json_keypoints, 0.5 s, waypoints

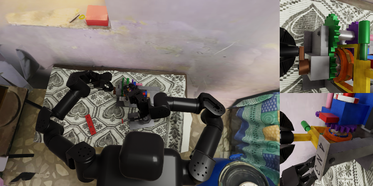R 445 104 212, 66 45 -59, -51 86 9, 26. L 475 231 84, 1 -47 -88, -100 -2 0, 21. Camera 68 15 1243, 32 1 -95, 6 -100 1
{"right": {"points": [365.7, 49.8, 282.9, 456.9, 84.9, 209.6, 433.8, 123.9, 213.6]}, "left": {"points": [473.8, 287.5, 189.9, 454.2, 230.9, 83.9, 494.8, 231.7, 83.8]}}

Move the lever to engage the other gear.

{"right": {"points": [367.2, 35.8, 275.4, 452.3, 87.2, 207.4, 442.4, 104.2, 210.9]}, "left": {"points": [473.2, 286.4, 189.2, 463.5, 229.9, 83.3, 483.5, 230.3, 83.2]}}
